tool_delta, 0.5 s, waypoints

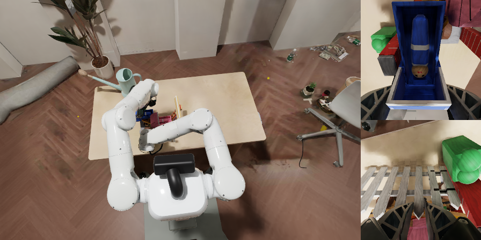R -173 1177 519, 6 87 50, -99 1 11, 14. L -296 1125 649, -42 91 -7, 15 0 -99, 61. Camera 1304, -2 89 46, 100 2 0

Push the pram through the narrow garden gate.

R500500500500500500486 L442501528500500500459
